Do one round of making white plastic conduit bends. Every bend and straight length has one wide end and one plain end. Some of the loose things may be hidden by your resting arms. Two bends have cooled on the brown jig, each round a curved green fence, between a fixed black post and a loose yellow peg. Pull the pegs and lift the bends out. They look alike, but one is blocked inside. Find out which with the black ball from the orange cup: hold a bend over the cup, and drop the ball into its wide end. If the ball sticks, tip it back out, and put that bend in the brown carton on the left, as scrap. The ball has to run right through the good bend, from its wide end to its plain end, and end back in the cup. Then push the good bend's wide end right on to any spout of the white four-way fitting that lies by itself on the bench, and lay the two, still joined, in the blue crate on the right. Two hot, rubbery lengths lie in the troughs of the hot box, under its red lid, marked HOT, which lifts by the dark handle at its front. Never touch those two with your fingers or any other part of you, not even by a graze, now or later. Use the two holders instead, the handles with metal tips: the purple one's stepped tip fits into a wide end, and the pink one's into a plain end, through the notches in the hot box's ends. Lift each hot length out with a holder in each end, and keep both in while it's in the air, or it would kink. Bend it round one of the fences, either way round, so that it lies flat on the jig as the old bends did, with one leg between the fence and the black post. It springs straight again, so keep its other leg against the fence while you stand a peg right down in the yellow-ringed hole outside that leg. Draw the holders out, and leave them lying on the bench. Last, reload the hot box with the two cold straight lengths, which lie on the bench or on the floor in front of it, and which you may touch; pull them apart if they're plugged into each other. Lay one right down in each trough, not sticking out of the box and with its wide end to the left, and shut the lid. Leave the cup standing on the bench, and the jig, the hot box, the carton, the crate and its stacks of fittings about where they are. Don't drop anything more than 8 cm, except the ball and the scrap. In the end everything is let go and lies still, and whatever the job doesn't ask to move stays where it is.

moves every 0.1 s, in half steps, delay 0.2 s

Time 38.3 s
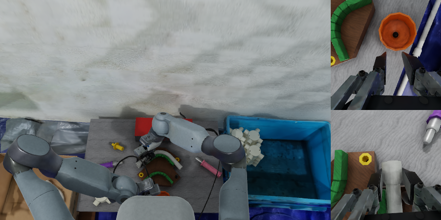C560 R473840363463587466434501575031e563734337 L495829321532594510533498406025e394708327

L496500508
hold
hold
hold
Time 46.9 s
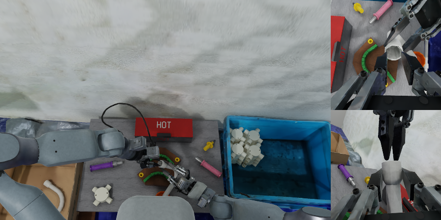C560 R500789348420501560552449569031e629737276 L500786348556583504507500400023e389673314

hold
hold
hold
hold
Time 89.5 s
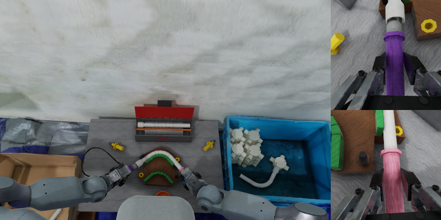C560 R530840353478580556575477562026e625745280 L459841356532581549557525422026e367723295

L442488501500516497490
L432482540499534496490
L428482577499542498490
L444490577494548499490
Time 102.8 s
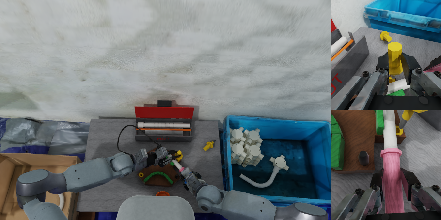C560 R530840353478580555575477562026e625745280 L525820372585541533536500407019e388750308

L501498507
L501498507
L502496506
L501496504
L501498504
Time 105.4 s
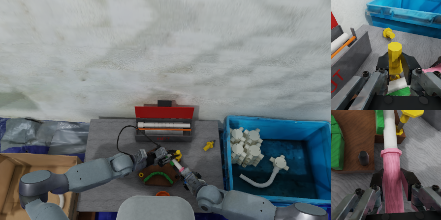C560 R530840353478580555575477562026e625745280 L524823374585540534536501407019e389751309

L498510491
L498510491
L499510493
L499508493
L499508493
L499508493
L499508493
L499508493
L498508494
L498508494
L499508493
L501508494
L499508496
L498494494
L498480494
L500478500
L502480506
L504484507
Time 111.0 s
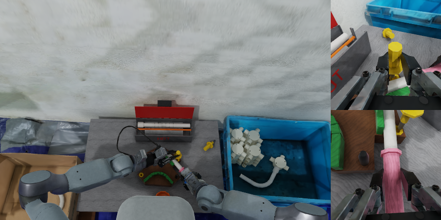C560 R530840353478580555575477562026e625745280 L524823374585540534536501407019e389751308

L501482504
L502486506
L502486506
L502486506
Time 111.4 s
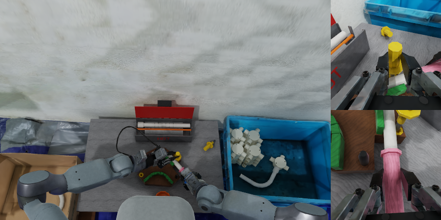C560 R530840353478580555575477562026e625745280 L523823372585541533536500407019e388751308

L502486506
L501490504
L501492504
L501496502
hold
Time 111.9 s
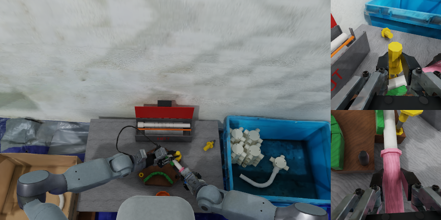C560 R530840353478580555575477562026e625745280 L523822373585541533536501407019e388750308

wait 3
L500500500498500501490
L500502500
L500504500
L500508500
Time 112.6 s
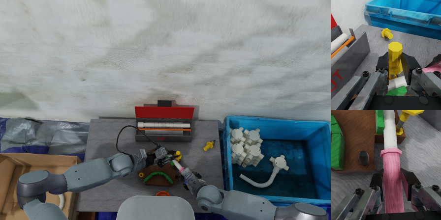C560 R530840353478580555575477562026e625745280 L524821373585541533536500407019e388750308

L500508500
L500512497
L502514496
L500518497
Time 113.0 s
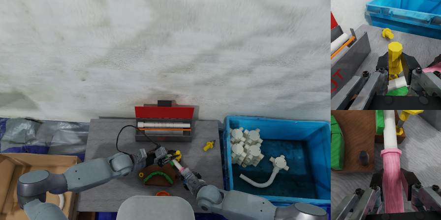C560 R530840353478580555575477562026e625745280 L524822373585541533536501407019e388750308

L500520497
L499516496
L499512496
L497510497
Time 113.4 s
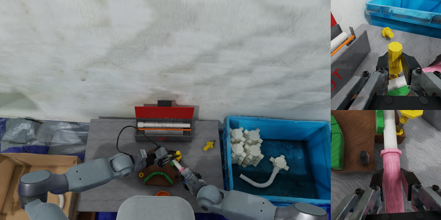C560 R530840353478580555575477562026e625745280 L524823373585540533536501407019e389751308

L497510497
L497510497
L497510497
L497510497
L497510497
L497510497
L497510497
L497510497
L497510497
L497510497
L497496497
L497482497
L499480498
L504484502
L501492502
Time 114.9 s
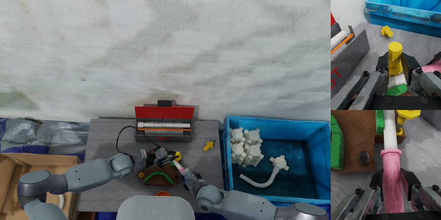C560 R530840353478580555575477562026e625745280 L523823373585542533536500407019e388751308

L501492502
L503492503
L501494504
L500496503
hold
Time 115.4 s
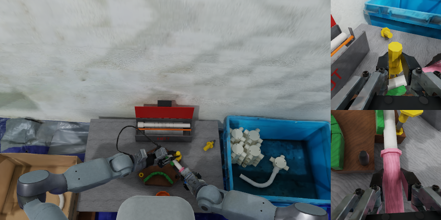C560 R530840353478580555575477562026e625745280 L524822373585541533536500407019e388750308

hold
L502500499
L500502497
L500504497
L500506497
L500508497
L500510497
L500512497
L500514497
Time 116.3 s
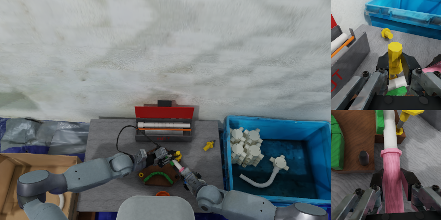C560 R530840353478580555575477562026e625745280 L524821373585541533536500407019e388750308

L499516496
L501516494
L501514494
L502510496
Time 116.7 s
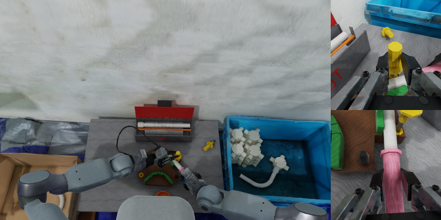C560 R530840353478580555575477562026e625745280 L524823373585541533536500407019e388751308

L500506497
L501506494
L501506494
L499506496
L500504497
hold
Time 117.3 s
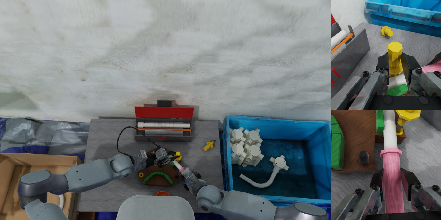C560 R530840353478580555575477562026e625745280 L524824373585541533536500407019e389751308

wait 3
L500508500
L500516503
L498520501
L498518501
L500514500
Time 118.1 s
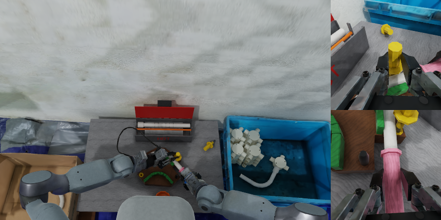C560 R530840353478580555575477562026e625745280 L524826373585541533536500407019e389752308

L500512500
L500506500500500500522
L498502501500500500522
L498500501500500500519
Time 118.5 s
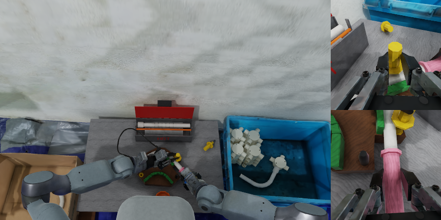C560 R530840353478580555575477562026e625745280 L524829373585541533536500407020e390753308

L500500500500500500506
hold
hold
hold
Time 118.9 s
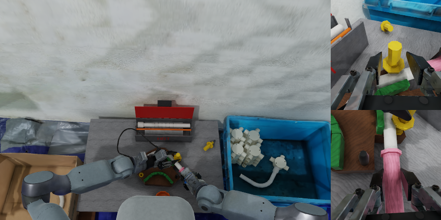C560 R530840353478580555575477562026e625744280 L524829373585541533536500407040e389753308

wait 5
R505500503500496500490 L472484492
R509498508500490500490 L444468481
R512498511500488500490 L408464479500500510509
R516498513502488499490 L394464478501502517509
R529498494502494499490e515466496 L381470481501504520506
R539498476e520460484 L378476480502504522500e435440437
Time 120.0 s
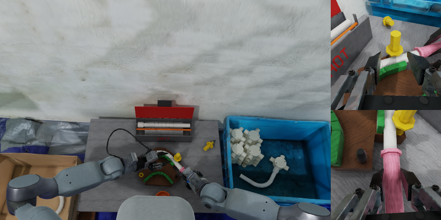C560 R531840354474581553570478568026e627741279 L509825369583546533536502407044e380746302

R553498454 L375486483501504523500e443446430
R560498444 L375490483499502521500
R557486503498496504490 L372502486501502523500
R546470569493490511490 L373508487503502523500
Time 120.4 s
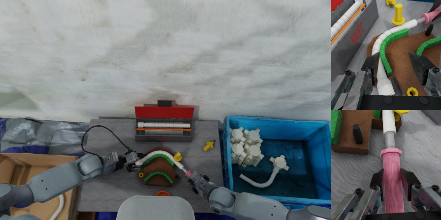C560 R540840347473581553569478569026e631733275 L483822365575559530532507406048e367733290

R553452625500490513490 L374520484501502523500
R560448634502490512490 L375528483501502523500
R558446631503486510490 L375534489501502523500
R555442634506484511490 L375540486499500521500
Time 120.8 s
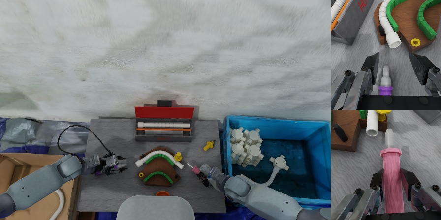C560 R548836356461581544564489576026e633726272 L457825361565570529528513405048e361723279

R545440631509482508490 L398532492501500517500
R542436628511480507490 L422526494500500513500
R532434628514474504490e476526559 L462514498501500507500
R532436631517470502490e466530569 L484506500
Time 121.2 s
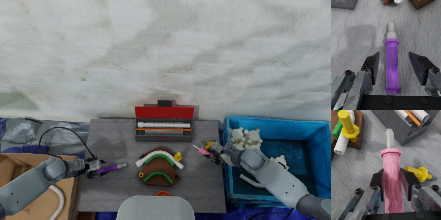C560 R555826378448577538552493585026e631726279 L435832358555578528525517405048e359719272

R521460633520464496490
R522488634521458488490
R518536611515462483490
R526576589508472478490
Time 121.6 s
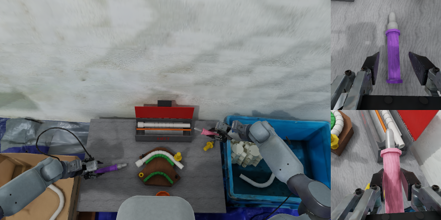C560 R558817401439573529526484595026e623731295 L432833358554579528524518405048e358719272

R527580555502482480490
R521558542500490487490
R520526525502498493490
R513506516
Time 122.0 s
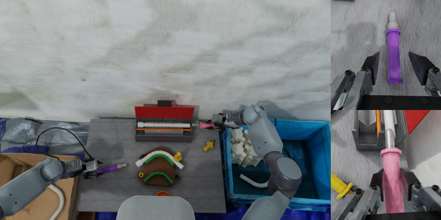C560 R559830414442579519502478597026e605737315 L432834358554579529524518405048e358719272

R511496507
R504496505
R504496505
R502496506
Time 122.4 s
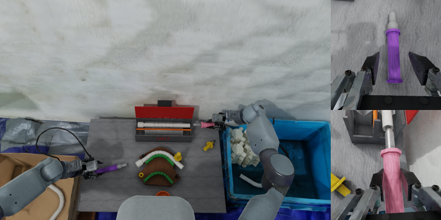C560 R561833416444581520502477597026e601738318 L432834358554579529524518405048e358719272

R501498504
R501498504
hold
hold
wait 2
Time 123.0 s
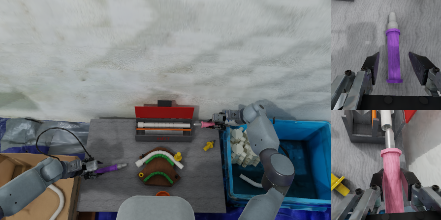C560 R562833417444581520502477597026e601738318 L432834358553579529524518405048e359719272

L513524507
L527548514500498500500
L531556513
L526552513
L520540512
L516532510
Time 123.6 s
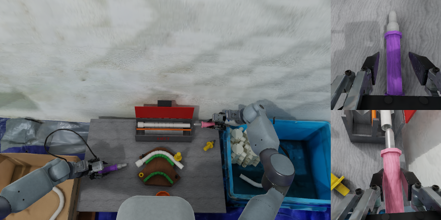C560 R562833417444581520502477597026e601738318 L437842361553579529525518405048e361724278

L505518506499498498460
L500506503499498498460
L498500501500498500464
L500500503500500500475
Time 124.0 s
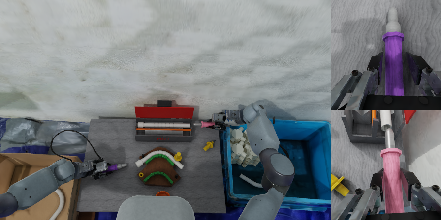C560 R561833417444581520502477597026e601738318 L440847362554579529525518405031e362727282

L501500502500500500475
L501500502500500500475
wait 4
L502468509
L501436514
L512418562507504502490
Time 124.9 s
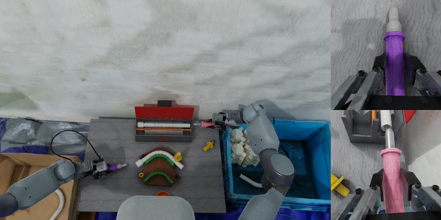C560 R561833417444581520502477597026e601738318 L440847362553580529526517405026e363727282

L521422602511506504490
L510446629513512503490
L485472636513518503490
L483494640508518501490
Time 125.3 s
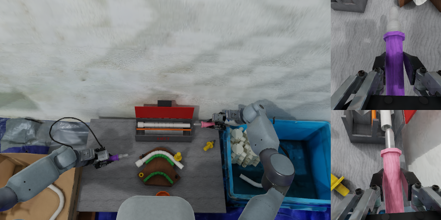C560 R561833417444581520502477597026e601738318 L443834374553580529521520404026e364726286

L493500643504518499490e571550597
L507500641503516500490e590550604
L511498640503512497490
L506498611502510499490
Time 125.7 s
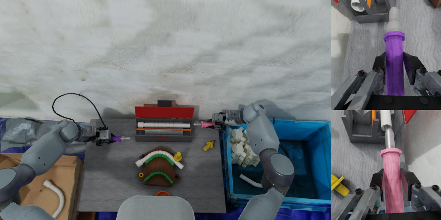C560 R561833417444581520502477597026e601738318 L444833400557579522505523403026e376733304

L498494589501504502490
L488496549
L489494522
L491496505
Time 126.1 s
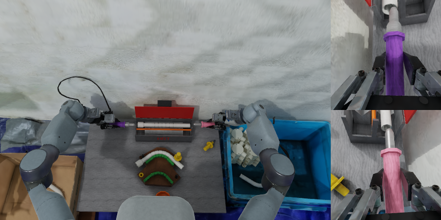C560 R561833417444581520502477597026e601738318 L448833419559579518498523403026e394738321

L498496504
L500496503
L500496503
L501496502
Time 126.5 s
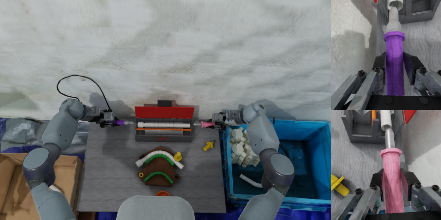C560 R561833417444581520502477597026e601738318 L447833420559579518499524403026e396738322

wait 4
R496510501 L506510498
R491520502 L513522497501500502490
R486524499 L517528496
R485522497 L519528492
